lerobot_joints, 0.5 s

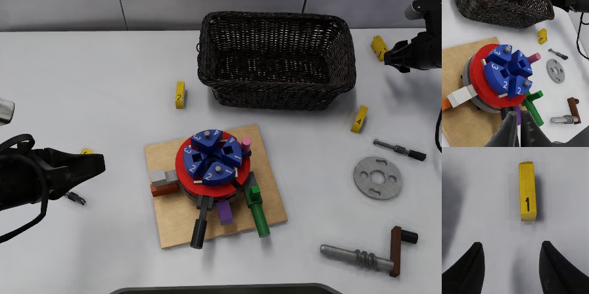R joints -10 127 -95 35 31 -49, 557 -354 68, 60 20 -78, 25 -97 -5, 37. L joints 8 55 -34 -65 59 49, 231 161 238, 48 -72 -50, -33 -68 65, 0. Camera -9 9 698, 50 -1 -87, -1 -100 1
{"right_j1.pos": -10.0, "right_j2.pos": 127.3, "right_j3.pos": -95.1, "right_j4.pos": 35.0, "right_j5.pos": 31.4, "right_j6.pos": -48.8, "right_grip.pos": 38, "left_j1.pos": 8.3, "left_j2.pos": 55.0, "left_j3.pos": -33.5, "left_j4.pos": -65.0, "left_j5.pos": 59.0, "left_j6.pos": 49.2, "left_grip.pos": 0}

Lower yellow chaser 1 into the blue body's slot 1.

{"right_j1.pos": -10.5, "right_j2.pos": 127.4, "right_j3.pos": -96.3, "right_j4.pos": 34.0, "right_j5.pos": 29.7, "right_j6.pos": -50.8, "right_grip.pos": 38, "left_j1.pos": 8.5, "left_j2.pos": 55.2, "left_j3.pos": -33.5, "left_j4.pos": -65.8, "left_j5.pos": 59.7, "left_j6.pos": 49.9, "left_grip.pos": 0}
